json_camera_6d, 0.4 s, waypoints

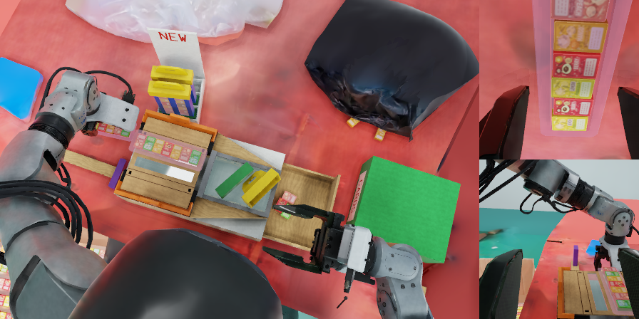R 47 92 524, -95 -29 -9, 26 -94 23, 49. L -292 -78 806, -17 21 96, -21 95 -25, 47. Camera 788, 0 -25 -97
{"right": {"position": [0.047, 0.092, 0.524], "rotation": [0.151, -0.198, -0.969, 0.265, -0.936, 0.232], "gripper": 0.049}, "left": {"position": [-0.292, -0.078, 0.806], "rotation": [0.961, 0.249, 0.118, -0.214, 0.945, -0.247], "gripper": 0.047}}

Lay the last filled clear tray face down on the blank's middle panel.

{"right": {"position": [0.047, 0.092, 0.525], "rotation": [0.150, -0.198, -0.969, 0.266, -0.936, 0.233], "gripper": 0.050}, "left": {"position": [-0.292, -0.074, 0.817], "rotation": [0.959, 0.258, 0.113, -0.224, 0.942, -0.252], "gripper": 0.048}}
